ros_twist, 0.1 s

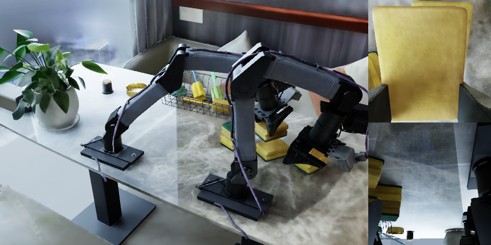R 102 -362 135, 4 25 -97, -99 14 0, 87. L 252 -236 100, 37 -24 -90, -57 -82 -1, 54. Camera -791 -494 757, 75 42 -52, 48 -87 0

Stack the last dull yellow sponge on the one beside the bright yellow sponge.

right_twist: {linear: {x: 0.000, y: 0.000, z: 0.000}, angular: {x: 0.00, y: 0.00, z: 0.00}}
right_gripper: {position: 0.087}
left_twist: {linear: {x: 0.001, y: -0.010, z: -0.048}, angular: {x: 0.05, y: -0.01, z: -0.01}}
left_gripper: {position: 0.043}
